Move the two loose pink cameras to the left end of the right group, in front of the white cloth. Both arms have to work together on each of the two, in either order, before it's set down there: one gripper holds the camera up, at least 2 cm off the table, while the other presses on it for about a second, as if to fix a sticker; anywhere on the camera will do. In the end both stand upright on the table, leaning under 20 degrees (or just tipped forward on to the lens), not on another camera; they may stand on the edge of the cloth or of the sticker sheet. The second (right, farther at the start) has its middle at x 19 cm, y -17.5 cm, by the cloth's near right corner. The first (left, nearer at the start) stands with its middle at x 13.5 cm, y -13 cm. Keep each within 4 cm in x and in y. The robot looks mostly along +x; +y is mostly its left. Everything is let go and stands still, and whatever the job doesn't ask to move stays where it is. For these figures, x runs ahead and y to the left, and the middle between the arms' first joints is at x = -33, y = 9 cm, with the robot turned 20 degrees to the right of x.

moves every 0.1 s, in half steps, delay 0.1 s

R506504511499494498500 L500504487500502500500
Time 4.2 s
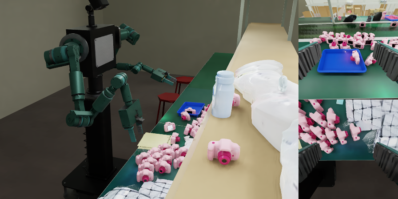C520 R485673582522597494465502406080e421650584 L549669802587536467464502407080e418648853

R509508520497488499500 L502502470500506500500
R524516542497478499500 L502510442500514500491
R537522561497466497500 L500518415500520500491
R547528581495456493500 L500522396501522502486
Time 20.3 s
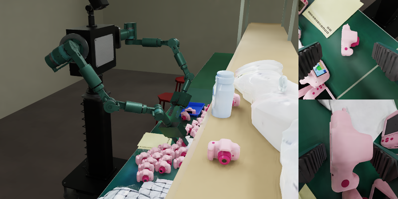C520 R551724656551584518571471436066e446644623 L540706723458581459451518585079e542591789

Le502504506
Le503506508
hold
hold
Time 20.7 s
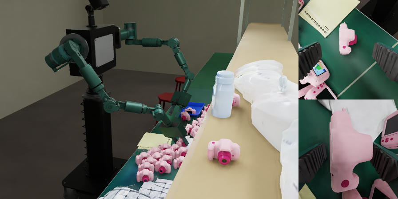C520 R551724656551584518571471436066e446644622 L540705723458582460453518586079e542591789

hold
R492488496 L497510497
R487478494 L493518492
R475464490 L483538483499500498494
R465448487 L476554475499498498494
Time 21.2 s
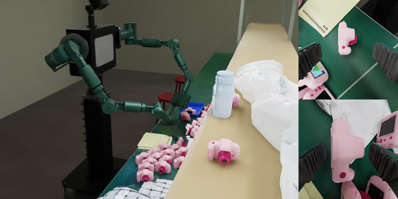C520 R548718655552584519571471435066e443647619 L540710722460582460453519586077e540595787

R454436485504498499500 L474556476
R446430480508496499500 L470554477
R448454481526488497480 L479538482
R453478483544482492480 L485526488
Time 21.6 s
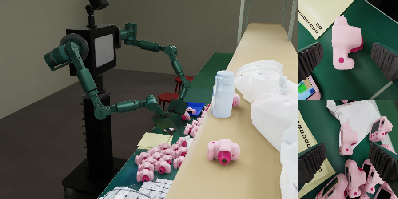C520 R538704653552580530574476437058e433651608 L534721717460582459452519586074e536605784

R456490480548482493467 L489516493
R457492482549482495476 L492512495
R460490483549484495468 L497506497500500500460
R464488488547484493478 L499502498500500500460
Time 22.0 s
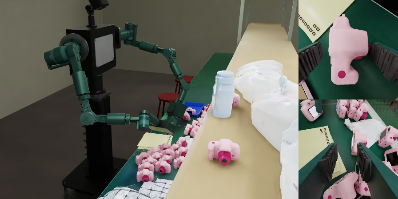C520 R529702649549559563582493443020e424654596 L533722715460582459452520586065e534608782

R475492490533488496479 L500500500500500500460
R485494495519494499489 L498500501501500502460
R495496498508498499500 L500500500500500500460
R500498500 L500500500500500500460
